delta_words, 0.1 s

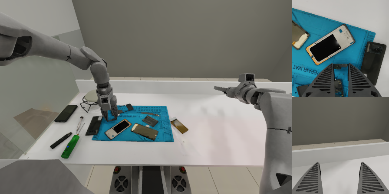R 510 405 639, 18 43 89, 98 0 -20, 119. L -218 545 516, 0 100 0, -97 0 -25, 43. Base. Camera 581, 0 59 81, 100 0 0

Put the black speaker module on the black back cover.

R tipaway 0 close 1 L left 35 up 4 near 16 cw 4 close 3 B500500500
